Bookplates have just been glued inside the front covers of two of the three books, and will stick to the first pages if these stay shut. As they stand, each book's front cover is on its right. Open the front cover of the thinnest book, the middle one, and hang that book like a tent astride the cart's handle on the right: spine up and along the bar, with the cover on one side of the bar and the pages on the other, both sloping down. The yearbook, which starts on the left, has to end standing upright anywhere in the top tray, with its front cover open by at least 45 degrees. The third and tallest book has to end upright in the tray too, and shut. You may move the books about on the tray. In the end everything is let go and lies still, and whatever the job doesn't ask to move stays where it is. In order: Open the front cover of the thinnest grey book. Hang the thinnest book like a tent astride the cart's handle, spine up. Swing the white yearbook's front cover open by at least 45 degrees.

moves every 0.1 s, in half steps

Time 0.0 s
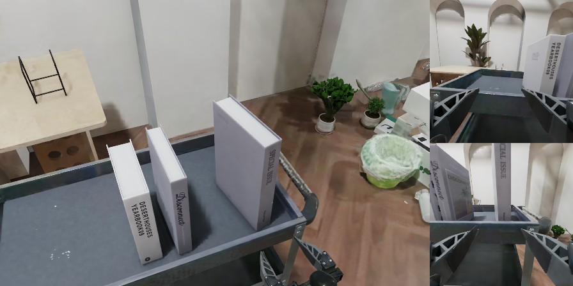C542 R532654344459505591591502541078e588643212 L440647308462498593592492538078e493641175

R491454497494498498500 L501454504492508499491
R481408493491496495500 L502408507483518500491
R473376493493494495492 L497372509486520504487
R472378495491494495492 L497374514486520504491
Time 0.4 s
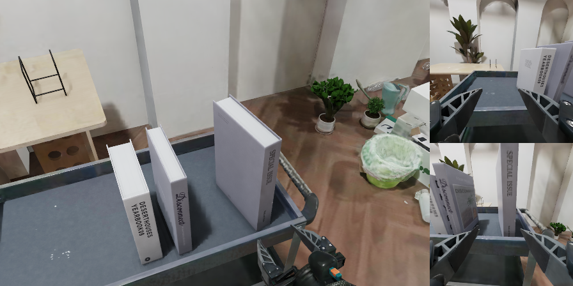C542 R528639343457516589590502543073e587643214 L441632310474512596596495527065e485642177

R467376497492494493490 L500376523484524503485
R463376498490494492494 L498376529483528505489
R453378496486492491489 L498392537487530506484
R445382500495492496492 L498412542489530507488
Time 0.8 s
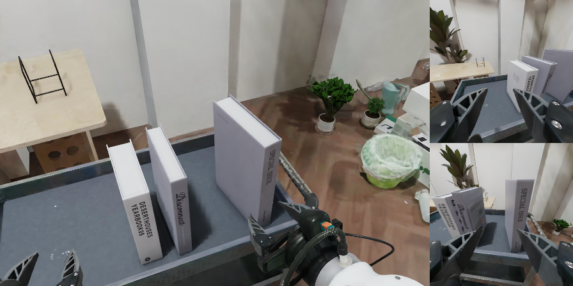C542 R520617342454529584588500548060e581645229 L442611316495524597600499505045e466642192

R465416503495496496500 L495454526492516504494
R466450505486496491489e642430706 L496474524495512502489
R454458509474496484490e652394755 L508490532491520501490e429466526
R446458515466494469495e629358785 L506484538492524504494e418456528
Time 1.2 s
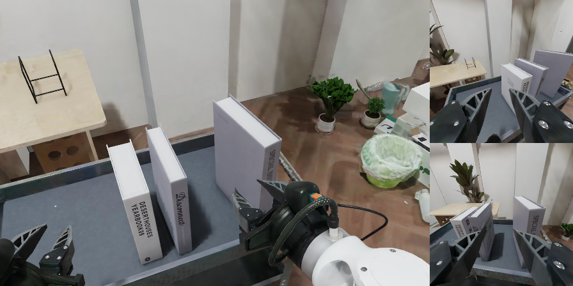C542 R511604342449525582586507551048e583642246 L443605322509529595600500491032e451636202

R444476531461494461492e583342773 L508488545492522504490
R446486547459496454492e543330752 L512488551493522502490
R447490562460498450495e508324725 L516490552493524502495
R471490560469502455500e506340678 L507494534495514502500
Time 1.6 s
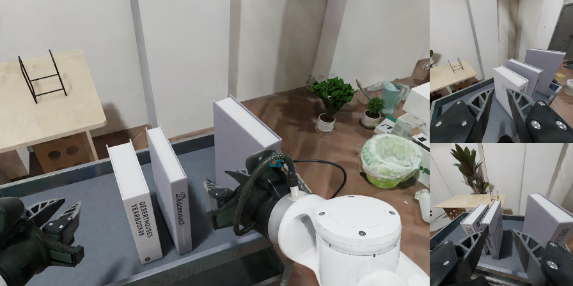C542 R499603345447543573583507556040e586628273 L446603332523534591597501475023e440627210

R472482569476502460492e486352641 L511494540496514501491e460456528
R467474575483502471493e466372603 L521494554494522500491e454442541
R460464571490502486500 L516496563492522504495
R467482535494500494500 L513498541495514502500
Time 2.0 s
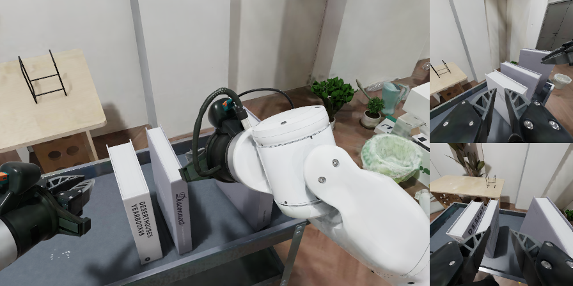C542 R492600357456560567584500555033e581607291 L450602342535537586593500462015e433617219

R463490527493498495493e480446527 L513498543497514503494
R456500533491496495493e479436529 L520498558497520501494
R465494547491498495500 L520498564496520501500
R472494531493498495500 L514500545496512501500e494454542
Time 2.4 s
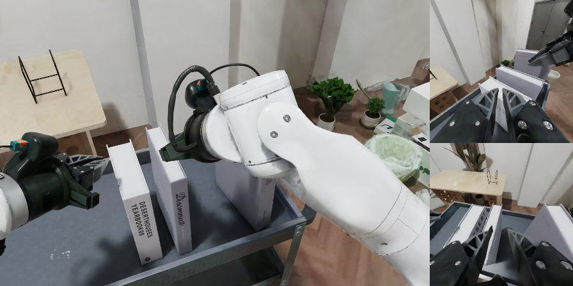C542 R485600364457566562582501557027e575597296 L454601352546539580587500450007e432609229

R474498520494498498495 L510500537497510501493e497460533
R476502519496498499495e493456513 L509502535499510502493
R483504519496498499500e500454513 L510500533497510501500
R493498521 L510502527497508501500
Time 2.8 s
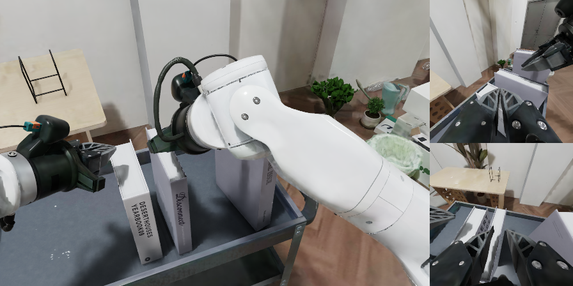C542 R480601368456568559581502558022e573589298 L456601359551540576583500444000e433602236

R493500519498500499500 L505500521500506500500
R488502511e498466506 L507502517
R489502507496498499500e504460508 L503500516500504500500
R500496513 L506500513499506502500
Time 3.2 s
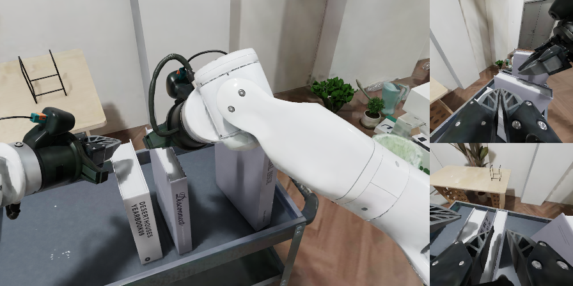C542 R478602370456570557581503559022e572584299 L457601362554540574581500441000e434599240

R499498515 L504502514
R492502510 L505500515498504499500
R492500504498500499500e503464503 L506500508
R496498501e507466505 L501500504
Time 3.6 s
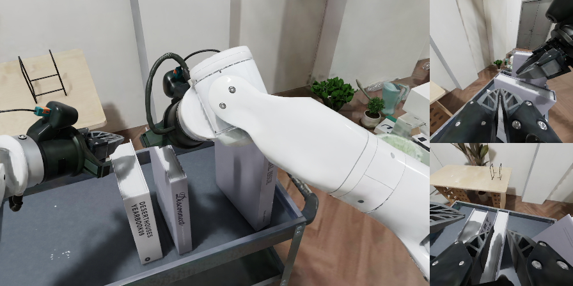C542 R476602371456571555580504559022e572581299 L458601364556540572579499439000e436596243

R507490509
R505496504
hold
hold
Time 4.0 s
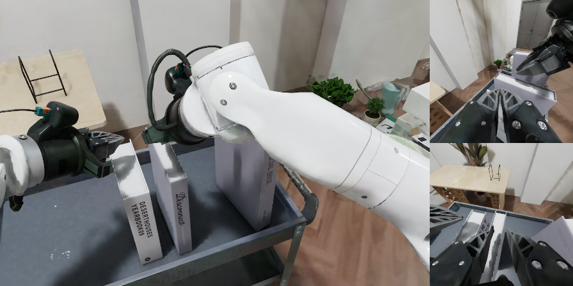C542 R477602371456570556581503559022e573579299 L458601364556541572579499439000e436596243

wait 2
R501504503 L512506515
R502506507 L522510529
R504508508 L529512533
R504510508e512476502 L527512533
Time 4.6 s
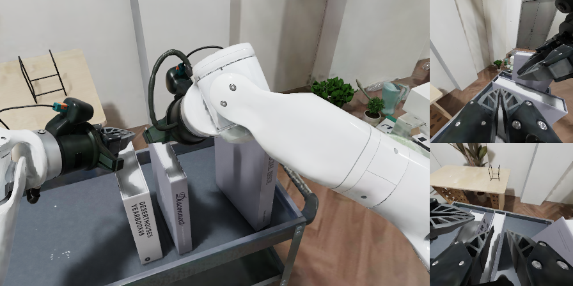C542 R477603372456570556581504559022e573579299 L463603370556541572579500439000e440595247

R504512508e514470503 L527512533
R512504515 L526512535
R508504513 L525510532
R505506510500498500500 L520510526
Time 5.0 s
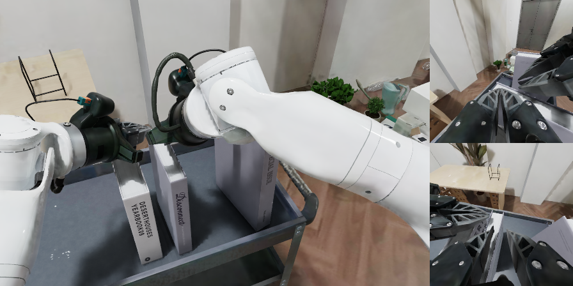C542 R478604374456570556581503559022e574575299 L469605376556541572579500439000e446592252

R502504505e506482500 L515508522
R504506506e506478500 L504510512
R507502511 L499512502
R506506508 L496516499
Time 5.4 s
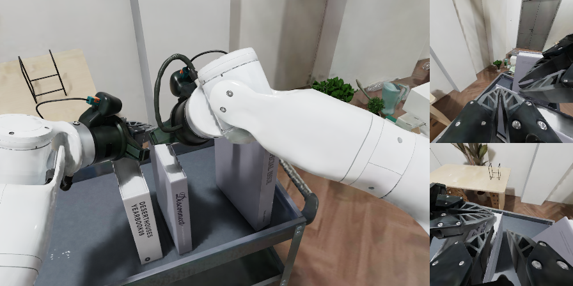C542 R478605375456570556580503560022e575573300 L470607378556541572579499439000e448591254

R502510505 L496518499
R501512503 L496516499
R502512501e504486499 L494518498
R502512501e506482500 L494516498
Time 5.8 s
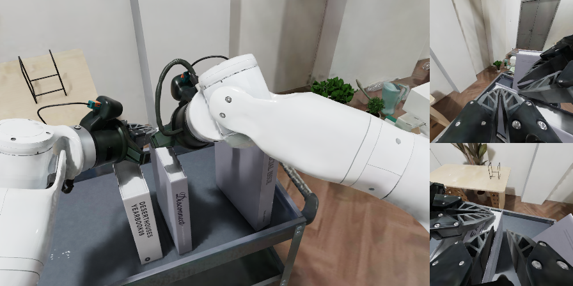C542 R478607375455570556580504560022e575572300 L470608378557540572579500438000e448592254

R503506503 L494516498
R502506501 L494516498
R503506499 L494516498
R503506499 L494516498
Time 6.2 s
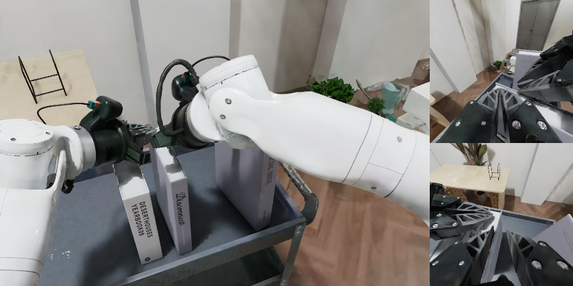C542 R479607375455570556580503560022e576571300 L470608379557539572579500438000e448592254

R500506500 L494516498
R500506500 L494516498
R500506500 L494516498
R501506498 L494514498
R501504498 L494514498
R500504500 L494516498
R500504500 L494516498
R501504498 L494514498
R503504499 L496514499
R503504499 L496516499
R503506499 L494516498
R503506499 L492516497
R506506500 L491516497
R509506503 L491516497
R515506505 L489516496
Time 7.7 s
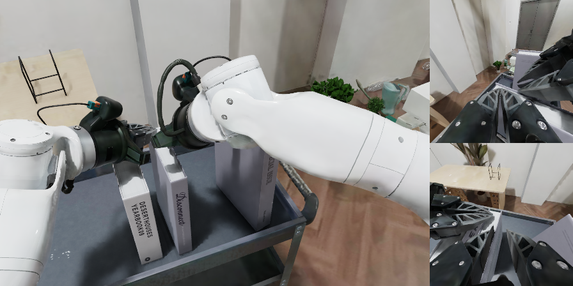C542 R479607375455570556580504560022e577571300 L470608378557539572579500438000e448592254

R521506507e515486499 L487516495
R525506509e517484500 L489516496
R525504507 L491516497
R524506504 L491516497
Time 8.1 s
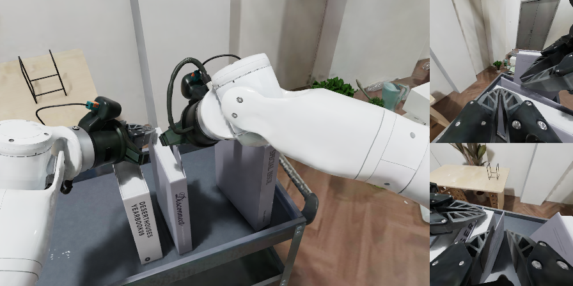C542 R483607377455570556580503560022e579569299 L470608378557539572579500438000e448592254

R522506503 L491516497
R516502502 L491516497
R513498498 L491516497
R507490498 L491516497
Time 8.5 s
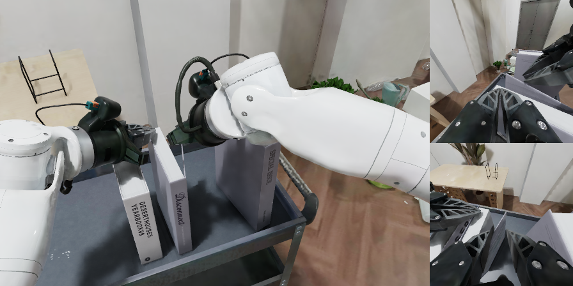C542 R486607377456570556580503559022e582568299 L470608378557539572579500438000e448592254

R503484497e503476499 L492516497
R498484499e501476498 L492516497
R493484502502506501500 L492516497
R487486500501514503500 L492516497
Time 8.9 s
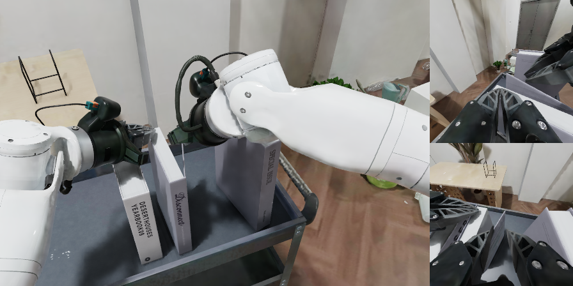C542 R486607377459571557583503556022e581566299 L470608378557539572579500438000e448592254

R479486495501514503500 L492516497
R477488494501514503500 L492516497
R484488498501508503500 L492516497
R488488498 L492516497
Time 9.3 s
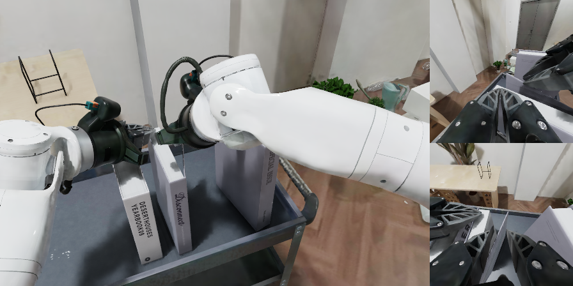C542 R484607376463571560587502550022e577566299 L470608378557539572579500438000e448592254

R496488501 L492516497
R496488501 L492516497
R496488501 L492516497
R496488501 L492516497
R496490501 L492516497
R497494501 L492516497
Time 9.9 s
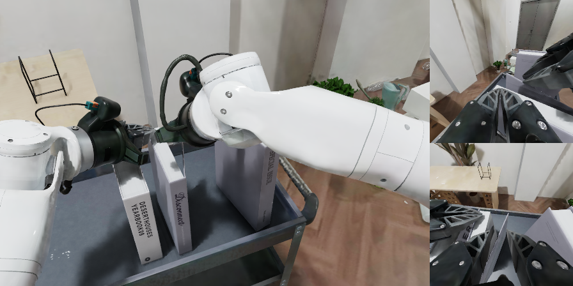C542 R483606376463571560587503550022e577566299 L470608378557539572579500438000e448592254

L492516497
L492516497
L492516497
L492516497
L492516497
R497504501 L492516497
R497508501500498500500 L492516497
R496518499 L492516497
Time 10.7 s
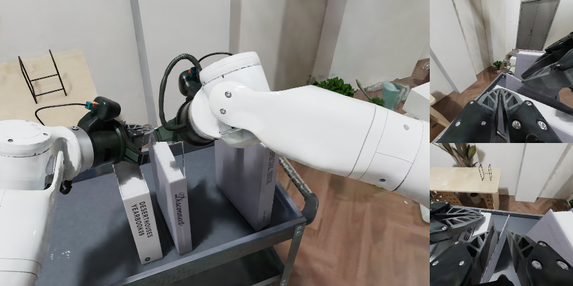C542 R483606377462570560586504551022e577566299 L470608378557539572579500438000e448592254

R500524500 L492516497
R510520501 L492516497
R517514500500504500500 L492516497
R527508501500516500500 L492516497
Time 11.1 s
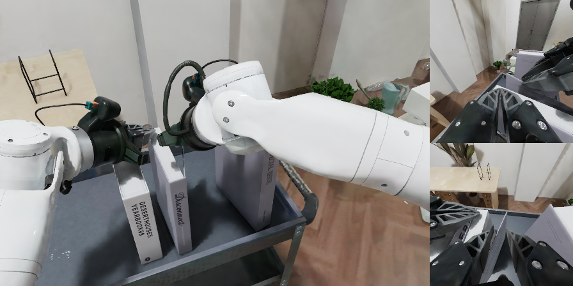C542 R485608377464570562588504548022e578567299 L470608378557539572579500438000e448592254

R532508500498522499500 L492516497
R530504498498524499500 L492516497
R531504496499526497500 L492516497
R528504493499526497500 L492516497
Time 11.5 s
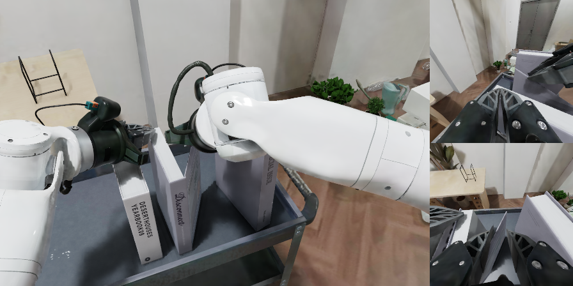C542 R492609377477571567595503530022e578568299 L470608378557539572579500438000e448592254

R525504490498524499500 L492516497
R524504487498524499500 L492516497
R525506488498524499500 L492516497
R512498491498512499500 L494506498
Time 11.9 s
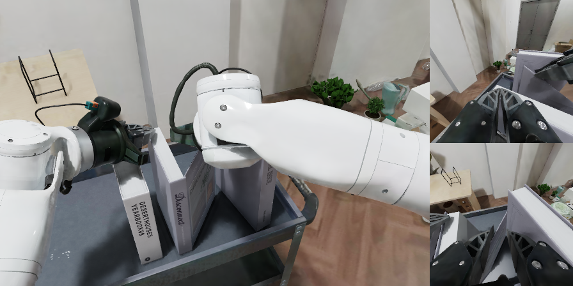C542 R497609376488571569599504513022e577568299 L470608378557539572579500438000e448592254

R500492494 L496498499
R499480497 L497490501
R500472500 L501482503
R490468499 L498468495
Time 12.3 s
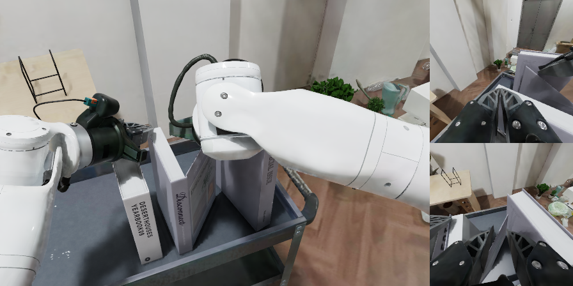C542 R497604375489572569599504512022e576566299 L469607378556541572579499439000e447591254

R480468497 L493458489
R464480487 L478464479502498501500
R453492482501496498500e468482495 L471474473
R448502473501486498506e476484496 L464488468
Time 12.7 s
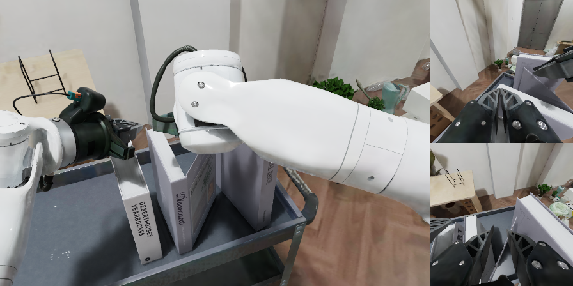C542 R490601373487572569599503515023e571563298 L464602374555542573580500440000e443592250

R452500475503482497506 L463494468
R457504472501478496510 L461498467
R454506467501474496507 L461498467
R459506465501472496511 L460500469503498499500
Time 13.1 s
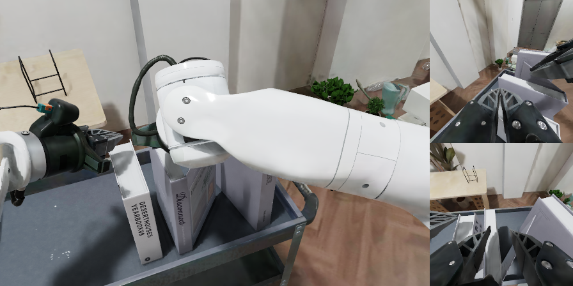C542 R480601367477571567595502531035e569562298 L456603367554542573580500440000e437594245

R462508463501470496508 L460502469
R481504481501482496505 L477500481
R498504495 L480498485
L481498483
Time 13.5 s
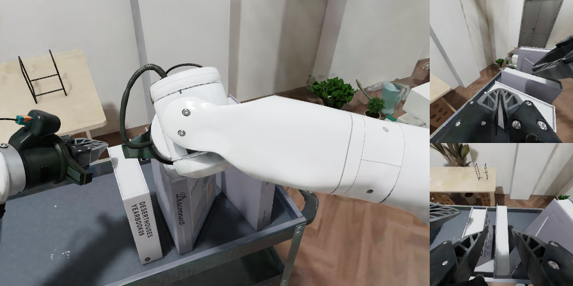C542 R476602364471571564591500541042e570562298 L450604363554541573581500441000e434596241

L472502482
L487498489
L491496490
L491496490
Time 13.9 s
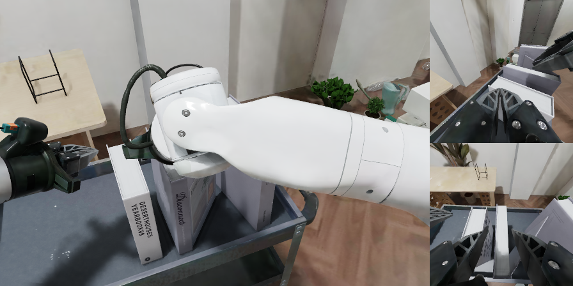C542 R476602364471571564591500541042e570562298 L446605360554541573581500441000e432597238

L488498492
L490498492
L490498492
L488496492
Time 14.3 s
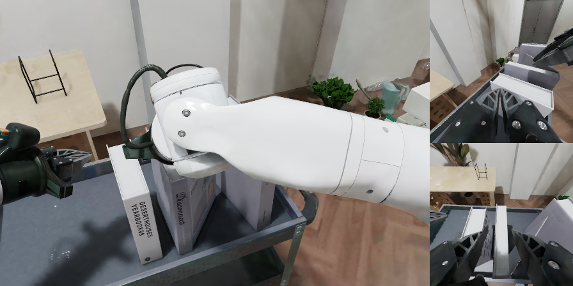C542 R477602364471571564591500541042e570562298 L444606359554541573581500441000e431597237

L490496492503498499500
L495494496
L501494498
L503492499
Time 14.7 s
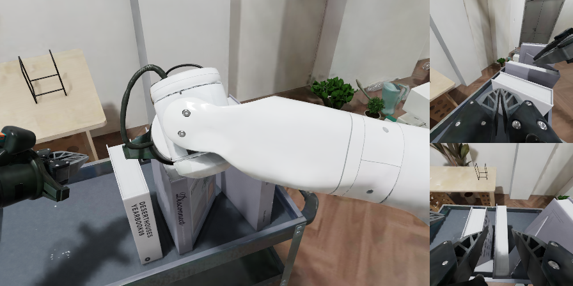C542 R477602364471571564591500541042e570562298 L443606358553541574581500442000e431598236

L502494501
L500496500
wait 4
R500518506
R499538515500498500500
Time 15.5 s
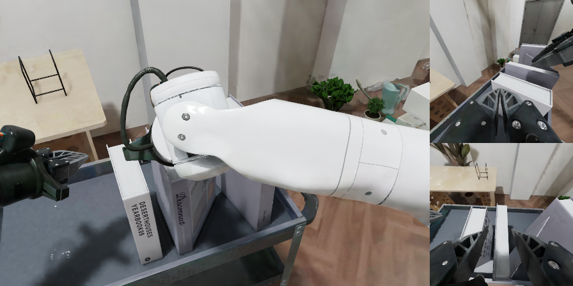C542 R476604364471571564591499542042e570563298 L443606358553540574581500442000e431598236

R500544517
R499538515
R496532511
R493534508
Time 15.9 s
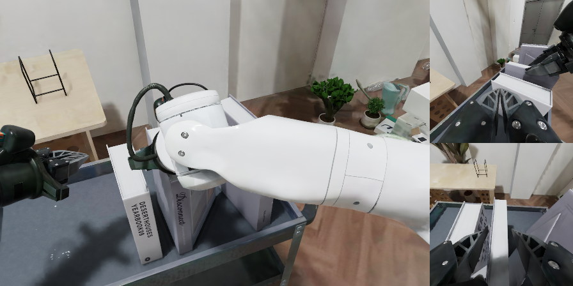C542 R476612367471571564591499542042e569567299 L443606358553540574581500442000e431598236

R496520505499500502460
R497508501499500502460
R499498502502502501472
R499498502502502501472
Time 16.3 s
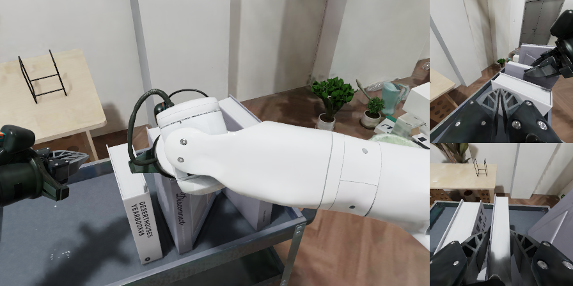C542 R476614368471571564591500542029e569568299 L443606358553540574581500442000e431598236

R500498500500500500472
R498486499
R496476499
R496466501
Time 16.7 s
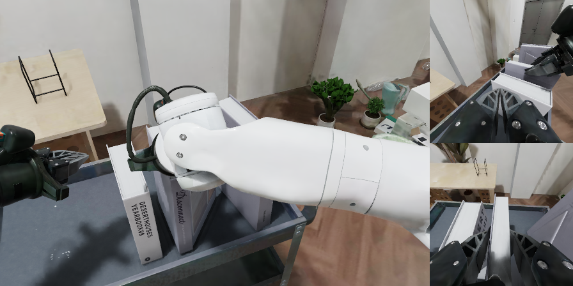C542 R476612367471571564591500542029e569567299 L443606358553540574581500442000e431598236

R496464501
R496436501
R494410500504502501490e491478497
R492388499509502505490e493476495
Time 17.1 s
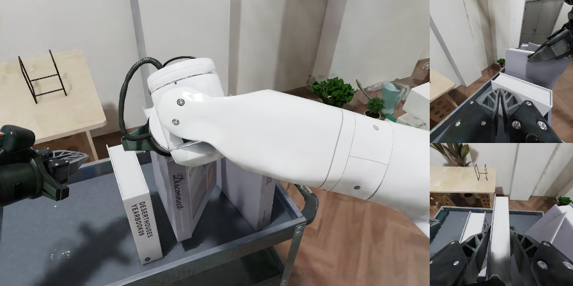C542 R475599367471570565591499541029e568562298 L443606358553540574581500442000e431598236

R492392493508500507490
R494388492513500507490
R494386492514498507490
R496388488518498508490
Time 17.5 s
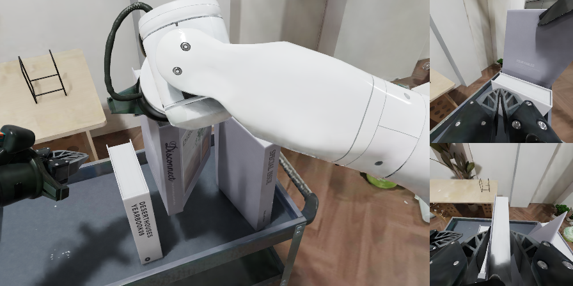C542 R474578366468563570591500542029e568556297 L443606358553540574581500442000e431598236

R500386487520500509490
R504386489523500512490
R504386489525502513490e516482497
R507388486527502514490e516486497
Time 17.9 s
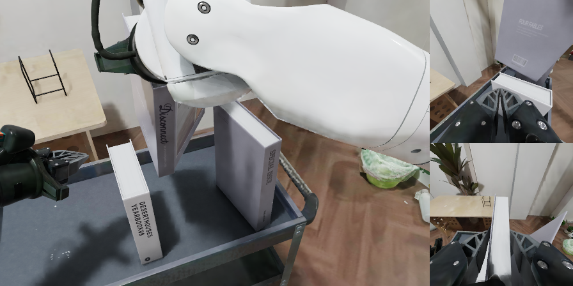C542 R475556363464548580591499541029e571551295 L443606358553540574581500442000e431598236

R504390482529500514490
R504434489518500508490
R504476495507500505490
R502496501
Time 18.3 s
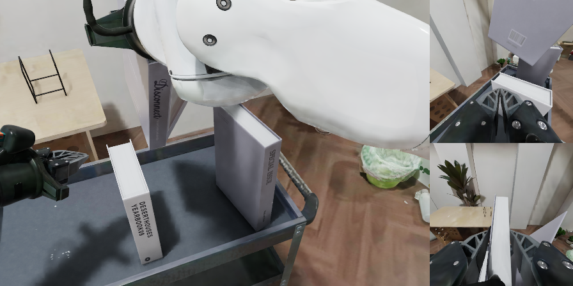C542 R475545361462538584591500542029e573549295 L443606358553540574581500442000e431598236

R502496501
R502496501
R502496501
R502496501
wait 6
R504494501505496491490
R508488501510494484490
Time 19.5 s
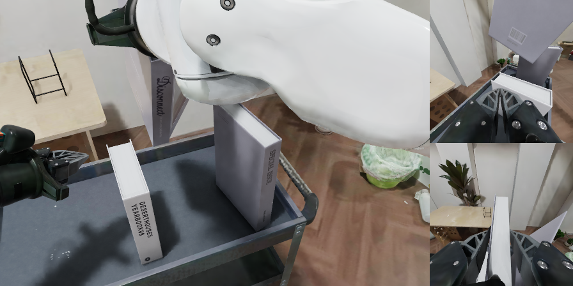C542 R476544361462537585590495543029e574548295 L443606358554540574581500442000e431598236

R516482503516492474490
R521480505521490465490
R531482509525488458490
R537486509529486455490
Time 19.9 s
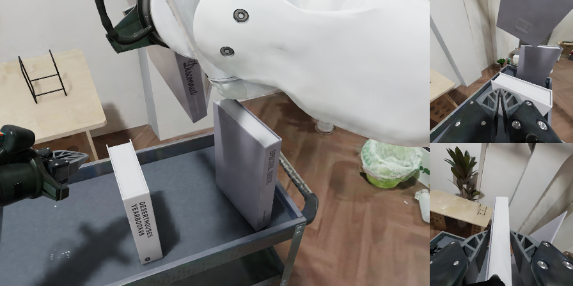C542 R480540362463532587581464547029e578544293 L443606358554540574581500442000e431598236

R548496515527486452490
R553506519525486452490
R560514523524486451490e562464473
R564520522522486448490e563452465
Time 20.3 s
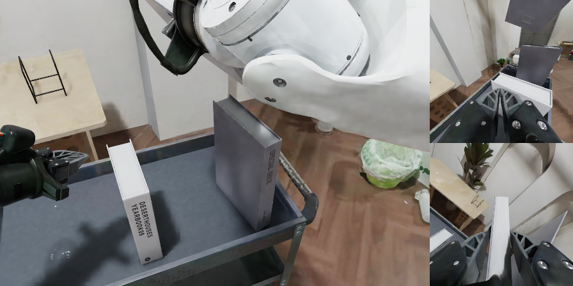C542 R489543365463529588555430546029e589540290 L443606358554540574581500442000e431598236

R576516526524488449490
R576522526522488448490
R577530527518486449490
R578526525518484449490e548454447
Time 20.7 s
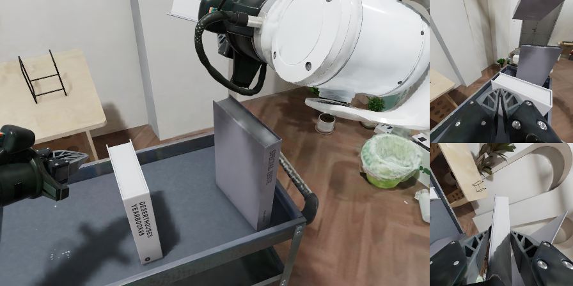C542 R503549370463530588518409538029e600532282 L443606358554540574581500442000e431598236

R582524525520484450490e544460446
R584524521520484450490
R584530519518484449490
R585534517518486449490
